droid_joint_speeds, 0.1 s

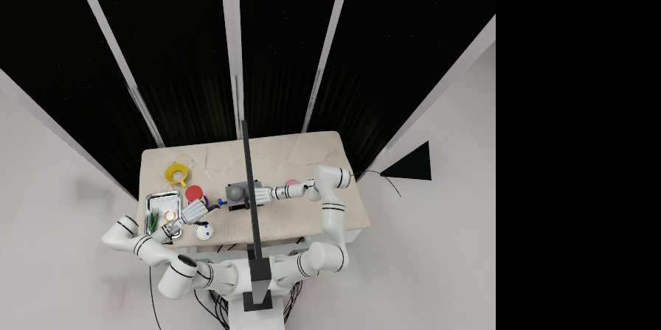R joints 84 -72 -23 -89 -100 51 -12, 356 -64 114, 0 0 -100, -6 100 0, 37, tips -17 87 123, -34 118 149, -43 76 115, -55 77 96, -72 81 90. L joints -40 -72 24 -85 108 94 3, 283 164 185, -6 -71 -70, 45 -65 61, 90, tips 15 69 140, 28 143 154, 28 82 89, 43 83 79, 60 85 70. Camera -151 24 1340, 51 -3 -86, -9 -100 -2

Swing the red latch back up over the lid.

[0.01, 0.01, 0.00, 0.00, -0.01, 0.00, 0.02, 0.59, 0.000, 0.000, 0.000, 0.000, 0.000, 0.000, 0.000, 0.000, 0.000, 0.000, 0.000, 0.000, 0.000, 0.000, 0.000, 0.00, 0.00, 0.00, 0.00, 0.00, 0.00, 0.00, 0.15, 0.000, 0.000, 0.000, 0.000, 0.000, 0.000, 0.000, 0.000, 0.000, 0.000, 0.000, 0.000, 0.000, 0.000, 0.000]
